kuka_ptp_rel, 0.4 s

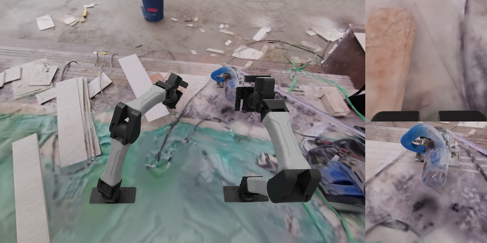R joints 1 73 71 -41 -1 0, 340 -292 217, 73 2 -68, 2 -100 -1, 73. L joints -31 132 112 -43 -4 2, 452 46 44, 42 -17 -89, -51 -85 -8, 0. Camera -160 6 918, 51 -2 -86, -1 -100 2

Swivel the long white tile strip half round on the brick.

L: PTP_REL {A1 3.51, A2 -6.35, A3 -9.63, A4 -4.38, A5 -2.77, A6 -1.16}
